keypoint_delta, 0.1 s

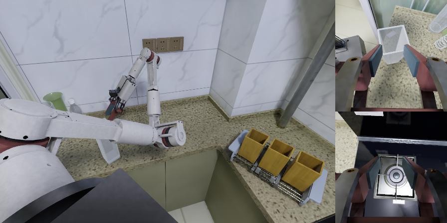R 778 492 70, 53 83 18, 32 0 -95, 40. L -263 452 568, -55 78 -31, -52 -3 85, 39. Base. Head 41 37. Camera 728, 0 60 80, 100 0 0

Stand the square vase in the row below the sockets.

R500500500499500504501500496 L478499477507502467531497474 B500500500
